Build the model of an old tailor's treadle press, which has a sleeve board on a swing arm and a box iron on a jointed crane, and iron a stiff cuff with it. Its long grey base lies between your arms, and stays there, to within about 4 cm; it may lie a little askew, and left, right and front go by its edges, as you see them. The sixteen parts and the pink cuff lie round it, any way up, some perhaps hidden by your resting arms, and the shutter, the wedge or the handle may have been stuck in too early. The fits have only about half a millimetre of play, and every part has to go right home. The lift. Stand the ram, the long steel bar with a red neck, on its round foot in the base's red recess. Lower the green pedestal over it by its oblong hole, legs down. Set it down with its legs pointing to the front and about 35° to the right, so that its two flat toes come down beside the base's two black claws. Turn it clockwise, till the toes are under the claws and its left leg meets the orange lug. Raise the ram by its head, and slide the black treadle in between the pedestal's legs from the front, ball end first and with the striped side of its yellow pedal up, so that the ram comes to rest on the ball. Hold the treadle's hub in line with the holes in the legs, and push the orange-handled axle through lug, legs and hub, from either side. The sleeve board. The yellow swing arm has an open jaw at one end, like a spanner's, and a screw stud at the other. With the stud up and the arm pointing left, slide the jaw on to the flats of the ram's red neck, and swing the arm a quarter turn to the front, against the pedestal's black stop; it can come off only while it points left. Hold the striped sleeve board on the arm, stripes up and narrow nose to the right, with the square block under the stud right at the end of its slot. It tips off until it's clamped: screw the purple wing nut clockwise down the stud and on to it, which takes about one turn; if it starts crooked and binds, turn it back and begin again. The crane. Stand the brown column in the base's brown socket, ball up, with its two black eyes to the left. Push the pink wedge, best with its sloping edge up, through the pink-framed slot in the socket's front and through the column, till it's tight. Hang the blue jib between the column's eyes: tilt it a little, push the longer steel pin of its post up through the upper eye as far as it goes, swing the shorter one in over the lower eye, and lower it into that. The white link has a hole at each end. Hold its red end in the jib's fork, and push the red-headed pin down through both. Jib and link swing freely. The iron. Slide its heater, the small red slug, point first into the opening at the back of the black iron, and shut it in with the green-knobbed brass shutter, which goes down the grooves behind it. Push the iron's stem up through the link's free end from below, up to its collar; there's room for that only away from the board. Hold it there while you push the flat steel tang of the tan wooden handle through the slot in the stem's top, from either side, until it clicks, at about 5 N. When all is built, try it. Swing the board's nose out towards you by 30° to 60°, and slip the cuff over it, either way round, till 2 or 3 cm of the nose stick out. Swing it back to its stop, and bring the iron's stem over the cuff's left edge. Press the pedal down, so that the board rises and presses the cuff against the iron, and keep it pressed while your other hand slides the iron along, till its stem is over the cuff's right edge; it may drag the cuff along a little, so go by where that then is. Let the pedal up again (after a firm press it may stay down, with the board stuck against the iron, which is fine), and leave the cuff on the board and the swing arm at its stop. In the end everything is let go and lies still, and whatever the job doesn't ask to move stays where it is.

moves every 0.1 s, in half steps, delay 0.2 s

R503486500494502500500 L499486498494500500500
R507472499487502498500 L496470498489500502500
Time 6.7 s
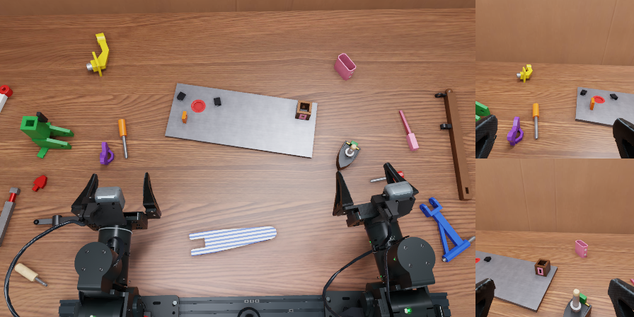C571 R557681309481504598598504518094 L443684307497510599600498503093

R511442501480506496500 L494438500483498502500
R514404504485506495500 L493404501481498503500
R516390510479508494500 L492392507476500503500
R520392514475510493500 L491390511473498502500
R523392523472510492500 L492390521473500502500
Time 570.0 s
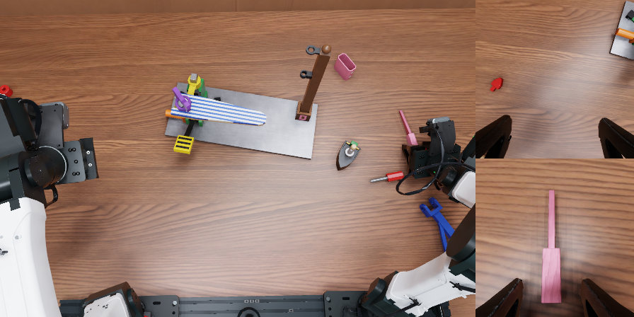C571 R604725338487572568599501517049 L424671312494589545599501512069

R500502500499500498460
R500502500500500500460
R500502500500500500475
R500502500500500500487
R500502500500500500488
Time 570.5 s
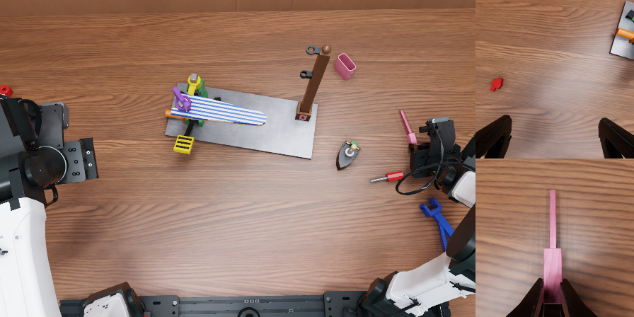C571 R604725338488572568599501517013 L424671312494589545599501512069

R500502500500500500488
hold
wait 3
R499480498
R499460498
R488438495499502498490
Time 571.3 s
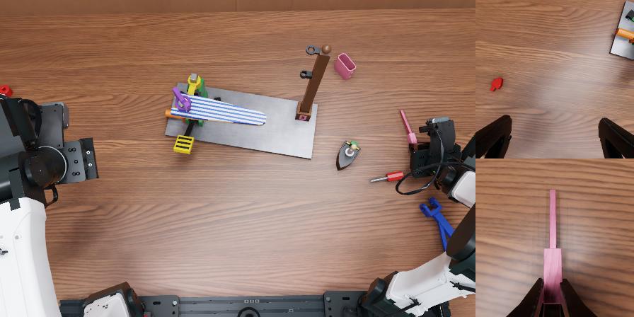C571 R604725338488572568599501517013 L424671312494589545599501512069

R478418496500502497490
R456404499497506497490
R442402498492510497490
R423406491489514496490
R417406487488520495490
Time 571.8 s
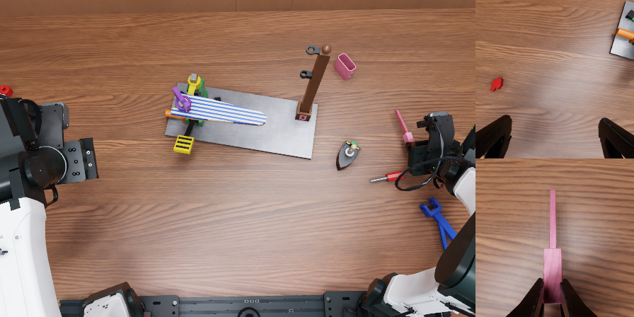C571 R595714335485578561598505517013 L424671312494589545599501512069

R427418487492524494490
R440430489498526491490
R448440487499528493490
R444450485499528493490
R443454486503528492490
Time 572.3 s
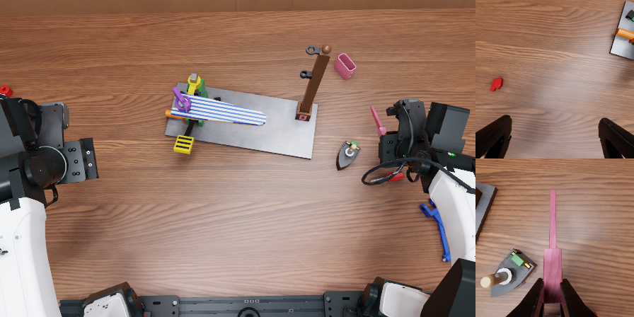C571 R575702331491584553599504511013 L424671312494589545599501512069

R443456486506528492490
R443470483509530492490
R443480486513530494490
R446488484513530494490
R452508481514530495490
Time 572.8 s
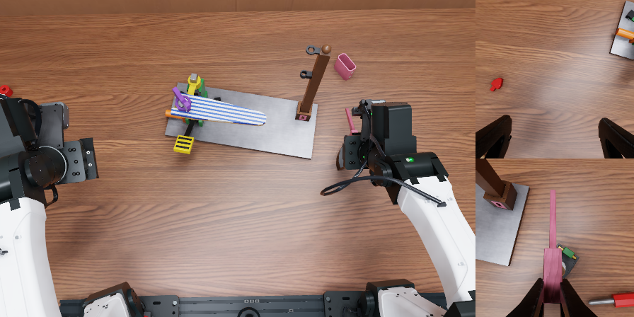C571 R557697328499585553600499503013 L424671312494589545599501512069

R456526480517530495490
R460542476516528497490
R468558475513528497490
R472566477513526497490
R480566477512524495490
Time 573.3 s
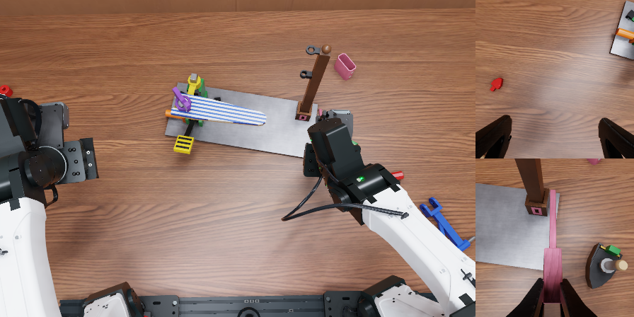C571 R541701326504578563600500495013 L424671312494589545599501512069

R497550481509520495490
R505540488509518495490
R508536493510516496490
R506538492506512495490
R512536489505510493490
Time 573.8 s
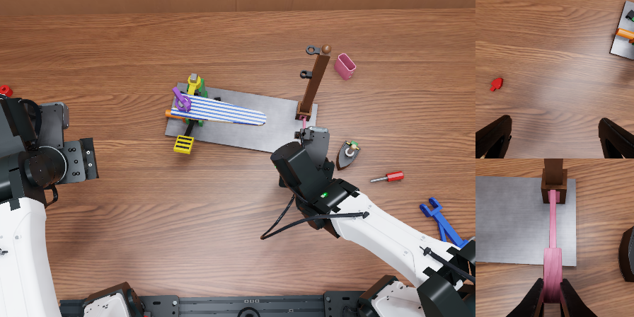C571 R533710325507573568599502487013 L424671312494589545599501512069

R511530491505508493490
R515522490505508493490
R519520494502506493490
R520518498502506493490
R520520501499506493490
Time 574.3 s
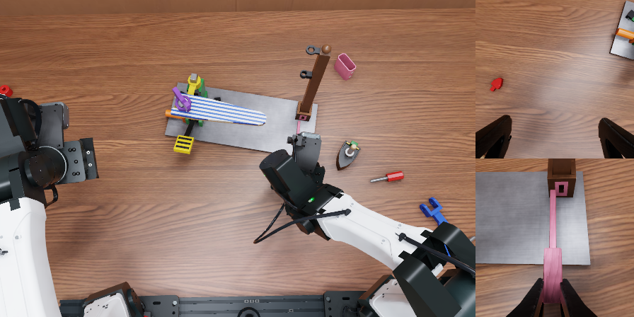C571 R531715326508571570599503485013 L424671312494589545599501512069

R521520503499504493490
R520512504500504494490
R518506503500504494490
R520504498500504494490
R518502500500504494490
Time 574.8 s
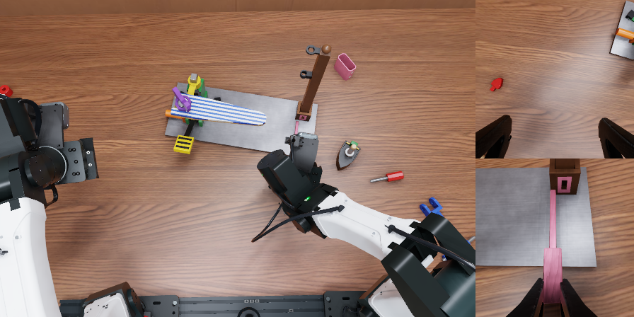C571 R530717326509571569599502485013 L424671312494589545599501512069

R518500500500504494490
R518500500500504494490
R518500500502504496490
R518500500503504495490
R518500500500504494490
R520500498500504494490
R520500498500504494490
R520500498500504494490
R520500498500504494490
R520500498500504494490
R517500498500502494490
R514500498
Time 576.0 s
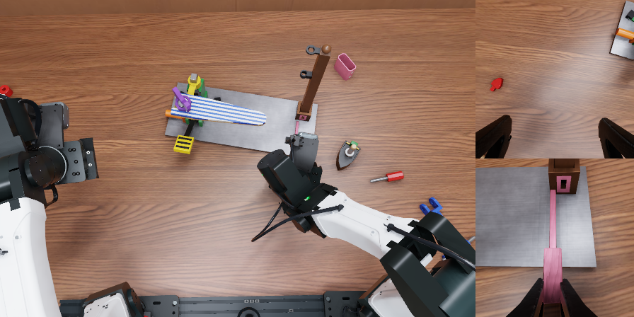C571 R531717327509571569599502484013 L424671312494589545599501512069

R510500496
R510502496
R509500495
R509502495
R507500496
R507500496
R507500496
R509500495
R509500495
R507500496
R506500498
R506500498
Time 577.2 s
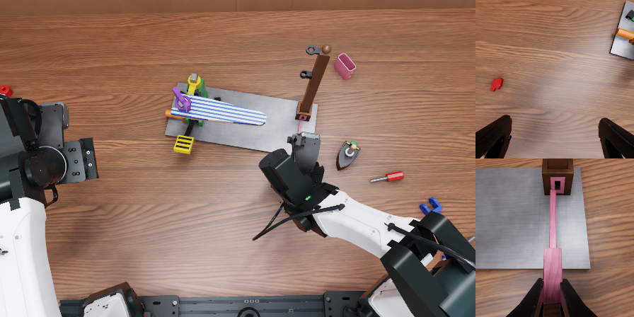C571 R532717327511571569599501484013 L424671312494589545599501512069

R506504500
R505508506
R504510507
R507514508500500497490
R508516509
R509514508502500496490
R507514502
R505512496
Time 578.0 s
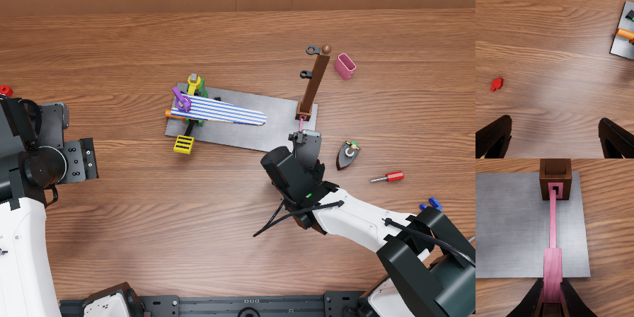C571 R533718329511570571598501483013 L424671312494589545599501512069

R505510496
R505510496
R505510496
R505510496
R505510496
R505510496
R505508496
R502504499
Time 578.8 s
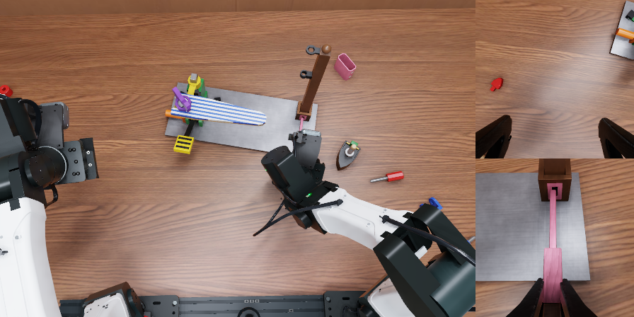C571 R533719329512570571599500483013 L424671312494589545599501512069

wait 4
R500498503
R500498503
R498498504
R500498503
R498498504
R498498504
R498496504
R498496504
R498496504
R498496504
R498496504
R498496504
R498496504
R498496504
R497496503
R497496503
R497496503
R497496503
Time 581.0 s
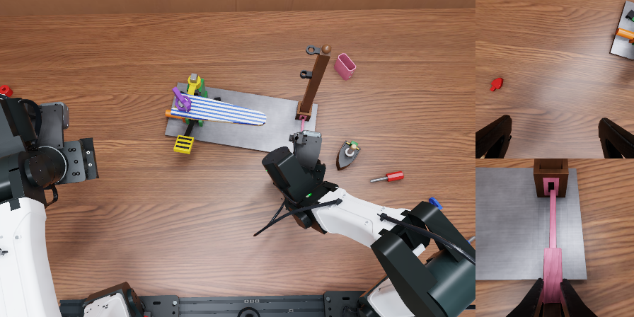C571 R534720329513570570599499483013 L424671312494589545599501512069

R497496503
R497496503
R497496503
R497496503
R497496503
R497496503
R497496503
R497496503
R496496501
R497496503501500504490
R495496504
R497496503
R496498501
R494498500
R494498500
R494498500
R494498500
R494498500
R494498500
R494498500
R494498500
R496498501
R497498500
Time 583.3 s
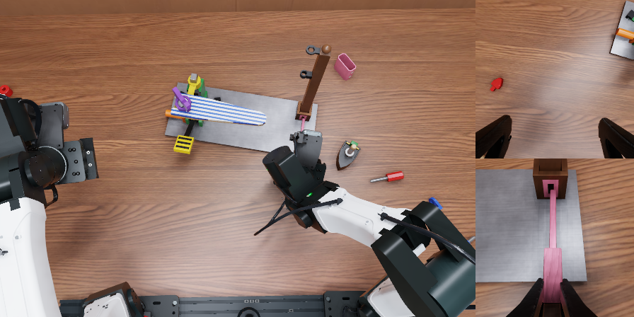C571 R534720329513570570599500483013 L424671312494589545599501512069

R497496500
R498496501
R498496501
R498496501
hold
hold
R498496501
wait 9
R498496501503500500490
hold
hold
hold
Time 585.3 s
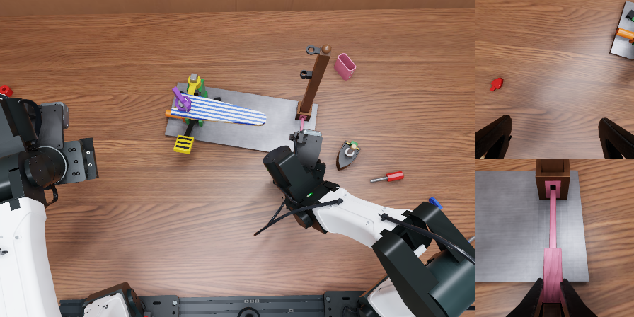C571 R533719330512570571599501483013 L424671312494589545599501512069

hold
hold
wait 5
R503504497
R503506497
R503506497
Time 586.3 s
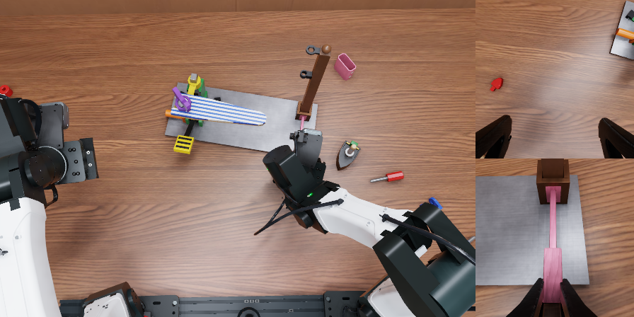C571 R533719330512569572598501483013 L424671312494589545599501512069

R503506497
R502506496
R502506496
R502506496
R503506497
R503506497
R502506496
R502506496
R502506496
R503506497
R503506497
R502506496
R500506497
R500506497
R502506496
R500506497
R503506497
R503506497
R503506497
R502506496
R502506496
R503506497
R503504497
R502506496
R500504497
R503504497
R503504497
R503506497
R500504497
R502506496
R503504497
R503506497
R500504497
R502506496
R503504497
R503504497
R503504497
R502506496
R500506497
R502506496497498500490
R502508496
R500508494
R500508494
R500508494
R500508494
R499510493
R499510493
R500508494
R500508494
R500508494
R499508493
R499508493
R500508494
R500508494
R500508494
R500508494
R499508493
R499508493
R500508494
R500508494
R500508494
R500508494
R499508493
R499508493
R500508494
R500508494
R499510493
R499512493
R499512493
R499512493
R502512493
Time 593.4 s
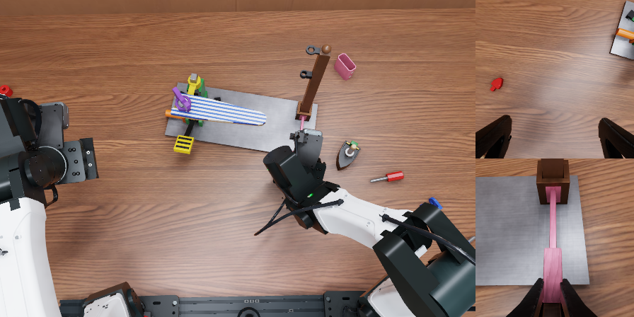C571 R533719330511568572598502483013 L424671312494589545599501512069

R502512493
R502512493
R499512493
R500512494
R502512493
R502512493
R502512493
R499512493
R499512493
R500512494
R502512493
R502512493
R500512494
R502512493
R502512493
R502512493
R500512494
R500512494
R500510494
R500510494
R499510493
R499510493
R501514492
R502516487
R502516487
R501514489
R501512492
R499510493
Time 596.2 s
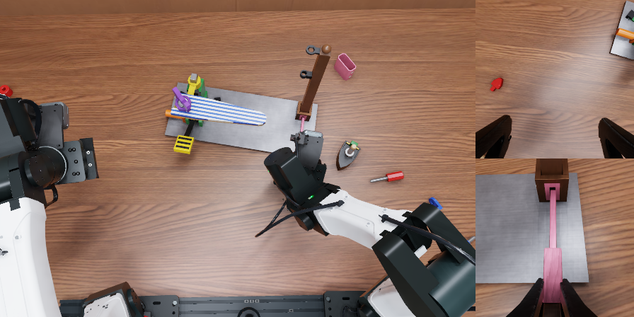C571 R534719330511568572598502483013 L424671312494589545599501512069

R499512493
R499512493
R499512493
R501512492
R501512492
R499510493
R499510493
R499510493
R500510494
R500510494
R500510494
R500510494
R500510494
R500510494
R500510494
R500510494
R500508494
R500504497
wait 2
R501496502
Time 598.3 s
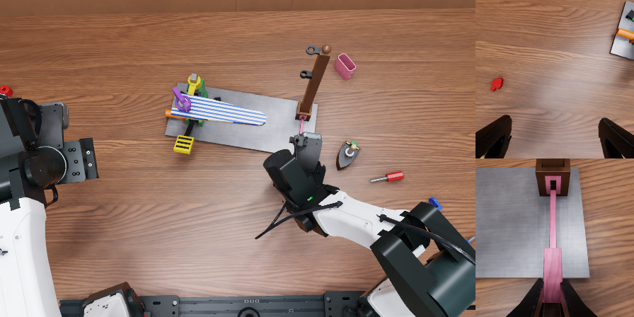C571 R533721329511569571599501484013 L424671312494589545599501512069

R501492504
R501490507
R499488508
R498486510
R498486510
R498486510
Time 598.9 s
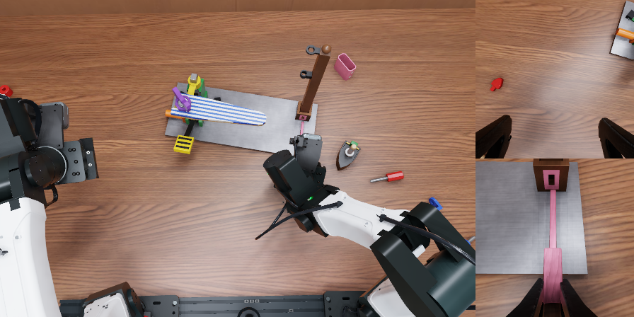C571 R534721328511570570599500484013 L424671312494589545599501512069

R498486510
R498486510
R495486510
R495486510
R495486510
R495486510
R495486510
R495486510
R495486510
R497488508
R498492504
R500496503
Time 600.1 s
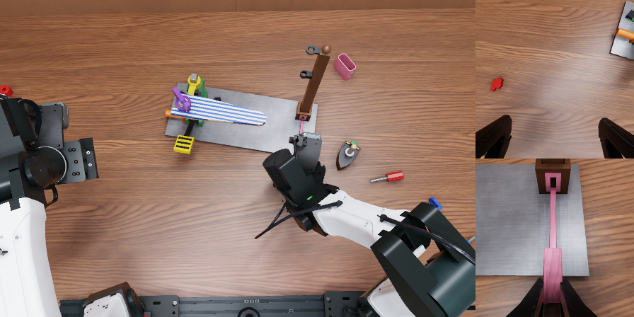C571 R533720329511570571599501484013 L424671312494589545599501512069

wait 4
R503494503
R504492505
R504492505
R501496504
hold
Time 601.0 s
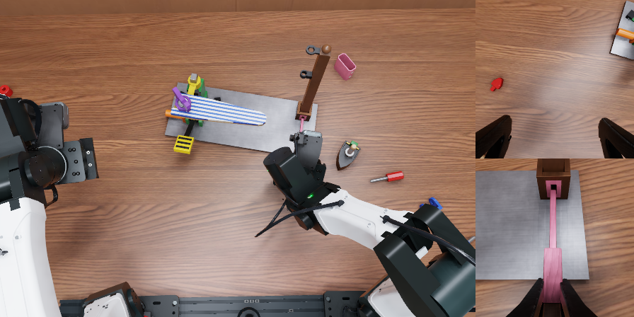C571 R533719329511569571599502483013 L424671312494589545599501512069

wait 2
R503506500
R503512503
R504512505
R504512507
R504514505
R503512503
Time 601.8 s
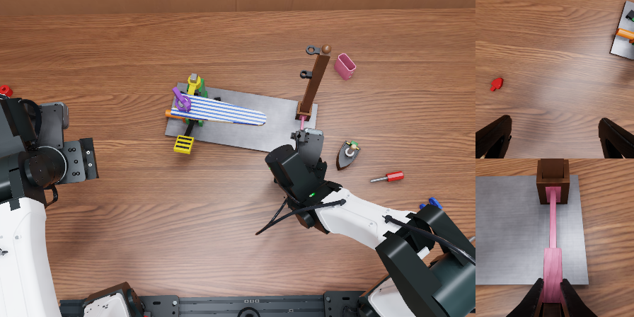C571 R534719330510569571599502484013 L424671312494589545599501512069

R503512503
R501512502
R501512502
R501512502
R501512502
R501512502
R501512502
R503510500
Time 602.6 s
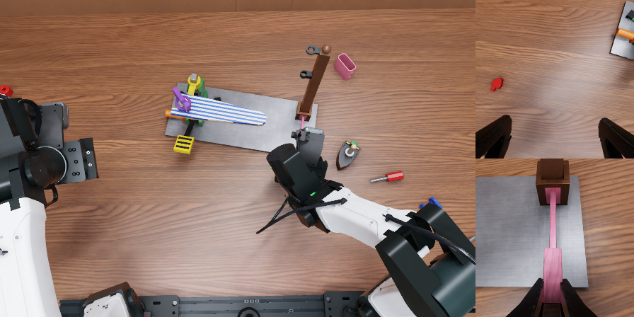C571 R534719331510569571599502484013 L424671312494589545599501512069

R502506499
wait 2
R502502506
R502500511
R502500511
R502500511
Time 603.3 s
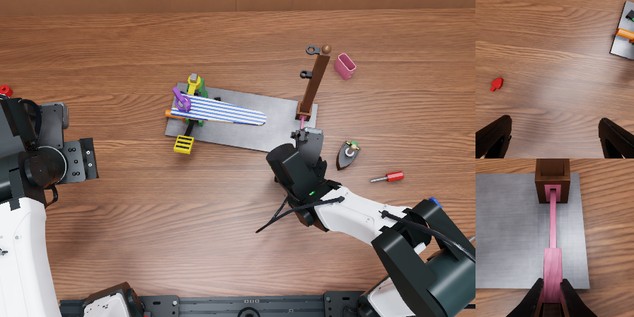C571 R534720332511570571599502484013 L424671312494589545599501512069

R503502513
R503502513502500499490
R505502514
R505502514
R503502516
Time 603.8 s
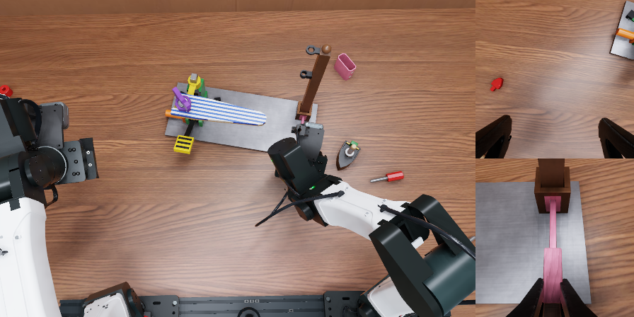C571 R535720335511569572599502484013 L424671312494589545599501512069

R503502516
R503502516
R503502513
R502502514
R503502516
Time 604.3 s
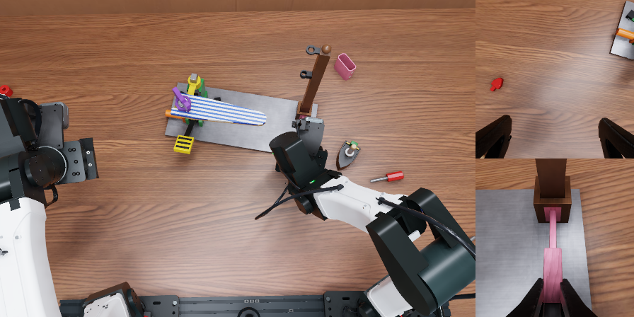C571 R535720338511569572599501484013 L424671312494589545599501512069

R503502516
R503502516
R503500516
R503500516
R502500514
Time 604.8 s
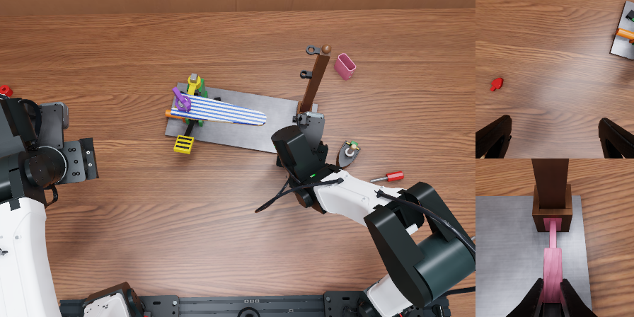C571 R536720341511569572599501484013 L424671312494589545599501512069

R502500511
R500500500
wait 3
R500500503
R501502507
R502502509
R502502511
R502502514
R503504516
R500500500
R500500500
R502498499
R500498497
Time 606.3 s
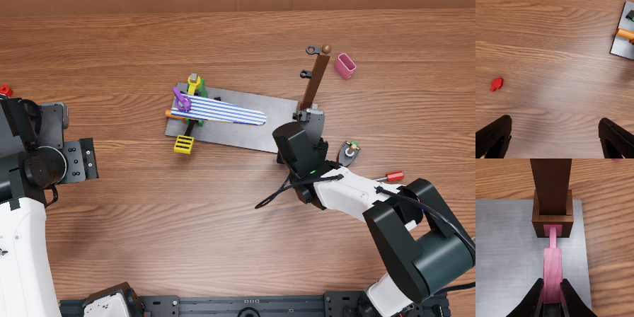C571 R536720342511569572599501484013 L424671312494589545599501512069

R500496494
R500496494
R500496494
R502494499
R501494502
R502492506
R502490509
R503490513
R503490516
R505490514
R503490513
R503490513
R502490511
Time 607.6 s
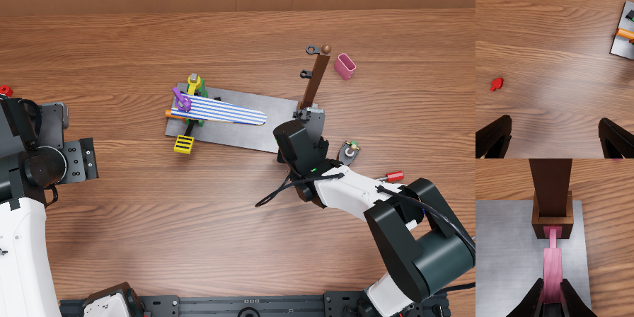C571 R536720342511570571599501484013 L424671312494589545599501512069

R502490511
R502490511
R502490511
R502490511
R502490511
R502492511
R502490514
R503490516
R504488520
R504488523
R503488521
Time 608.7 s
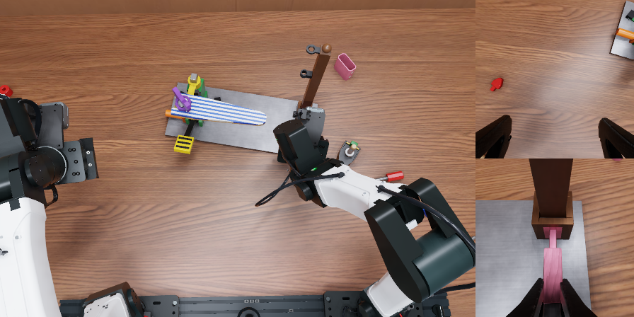C571 R536720343511570571599500485013 L424671312494589545599501512069

R503488519
R503488516
R503488516
R503488516
R503488516
R503488516
R503488516
R501490504503500500536
R499492496500500500536
R499494493500500500524
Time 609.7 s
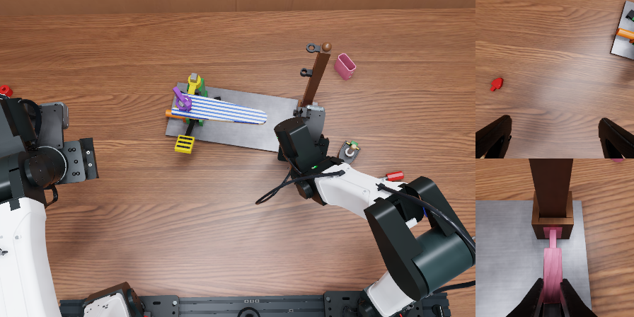C571 R536719344511570571599500485025 L424671312494589545599501512069

R498498489
R496490480
R493482471
R494470460
R493460453501498502500
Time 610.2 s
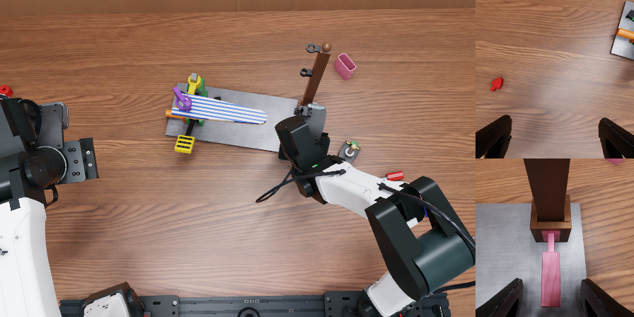C571 R537719343511571570599500484048 L424671312494589545599501512069

R508458440497498500500
R525462428493498498500
R539470423486494496500
R548476424482488495500
R544486429480484496500
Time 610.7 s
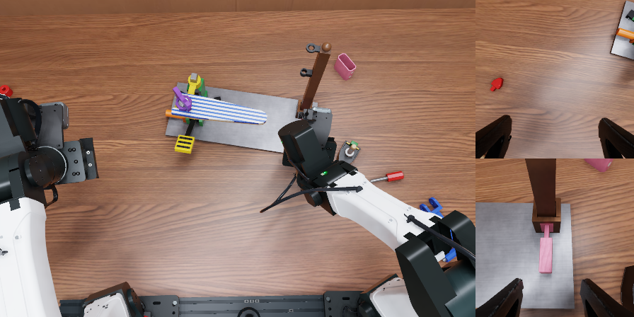C571 R539708335511572569599499486048 L424671312494589545599501512069

R550492432478480496500
R552496428472478495500
R552498425469476495500
R549498428469472495500
R545492434470470497500
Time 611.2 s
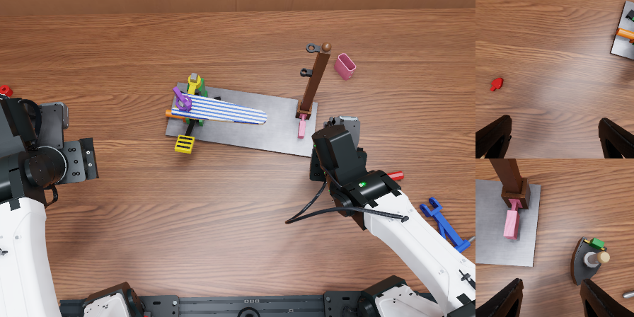C571 R550702324510580559599494491048 L424671312494589545599501512069

R536488444475470498500
R536482453476468500500
R540482452473466500500
R528486462479468500500
R531490465477464499500
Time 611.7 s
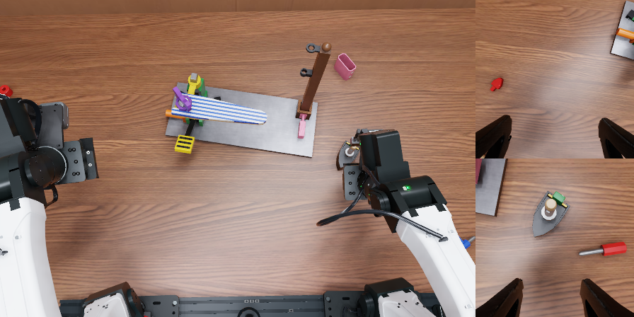C571 R566700310509592538599489504048 L424671312494589545599501512069

R541494462472462498500
R527498471477470499500
R530506476476466500500
R542512472470466499500
R560520474465464496500
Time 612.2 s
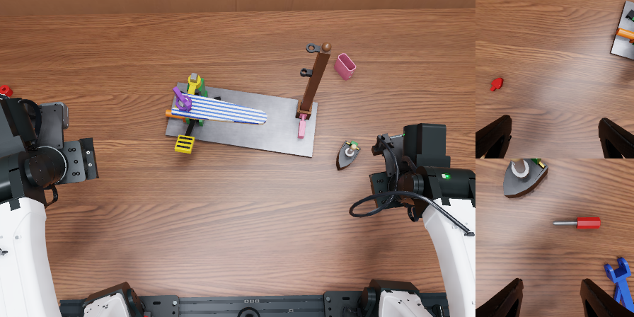C571 R576698303507597523597488520048 L424671312494589545599501512069

R564524479462460496500
R539518484473466497500
R545520487475468495500
R555522487472470495500
R552522486472476495500
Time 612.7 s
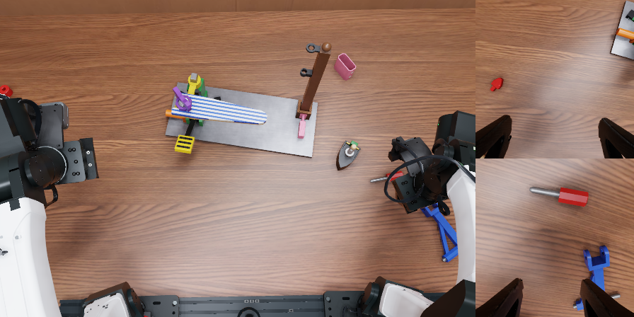C571 R588702301507600504593492537048 L424671312494589545599501512069

R546524486473476497500
R542520490478478496500
R542520490478480496500
R528516489482484497500
R522512492487486498500
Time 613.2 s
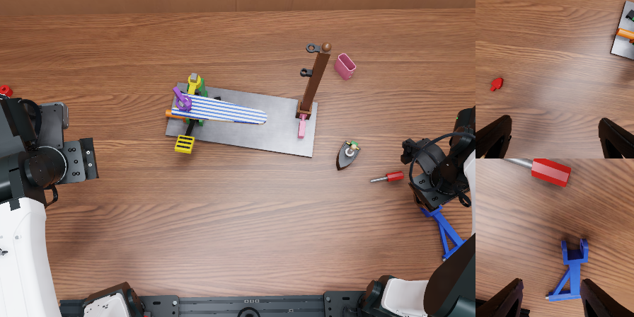C571 R599706301510599491588496547048 L424671312494589545599501512069

R517512493489490499500
R515512492490492501500
R513512494490494501500
R508508493493494501500
R506510495494494500500
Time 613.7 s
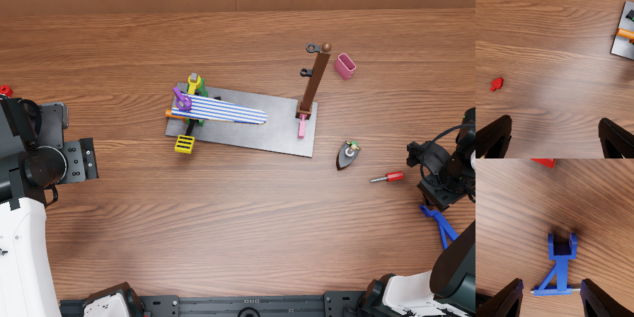C571 R604708300512598484585498552048 L424671312494589545599501512069

R507510496494494500500
R510512496493496501500
R509512495493496501500
R503508495496496501500
R499506496
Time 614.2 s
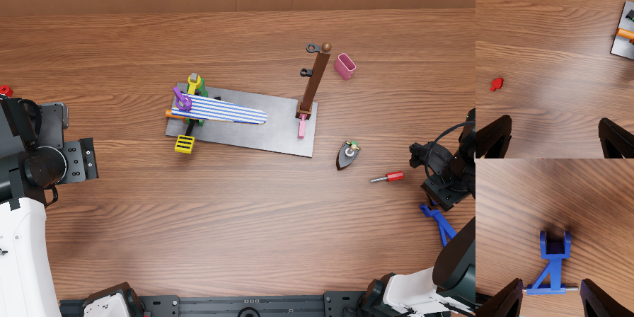C571 R607709300513598483584499554048 L424671312494589545599501512069

R496504495
R496504495
R496504495
R496504495
R495504494
R496504495
R498518491497500503508
R502530487498500501508
R501546483
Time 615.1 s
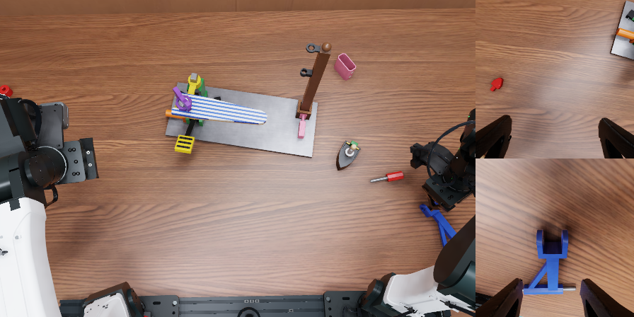C571 R608710301513598483584498555053 L424671312494589545599501512069

R493554471491500505500
R488552468487498506500
R488546471488498505500
R488540474491498505500
R489536472491500505500
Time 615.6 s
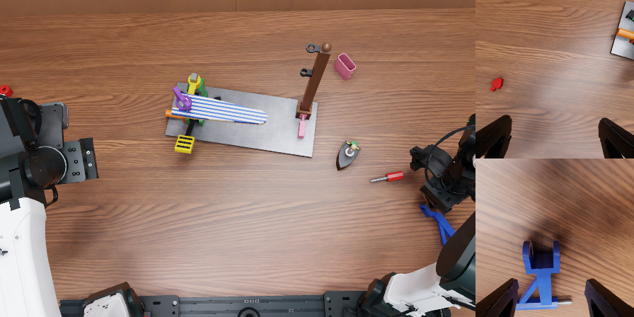C571 R610716301514598485584496555056 L424671312494589545599501512069

R489532472491500505500
R488532474491500505500
R488532474491500505500
R488532474491500505500
R488528474491500505500
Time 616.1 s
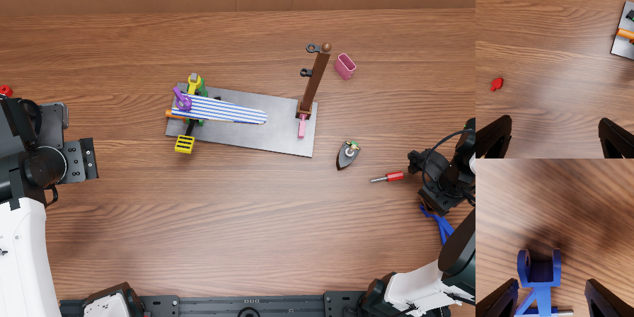C571 R610720300514598484584497555056 L424671312494589545599501512069

R486522475491500505500
R486518475493500504500
R485516476493500504500
R485514476493500504500
R486514478493500504500
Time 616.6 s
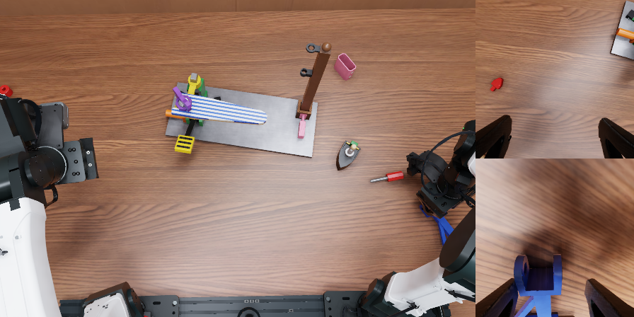C571 R610722300514598484584497555056 L424671312494589545599501512069

R486514478493500504500
R486514478493500504500
R491506484495500504500
R495500488497500503500
R494502490
R491506489
R488510486495500504500
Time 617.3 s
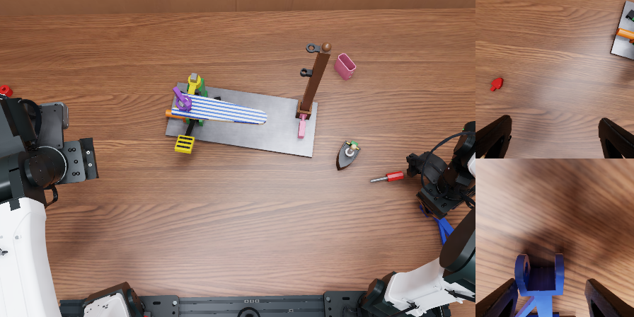C571 R611722299514598483584497555056 L424671312494589545599501512069

R486512481493500504500
R487512482494500502500
R486512483494500502500
R487510485495498504500
R488508486
R488508486
R489508488
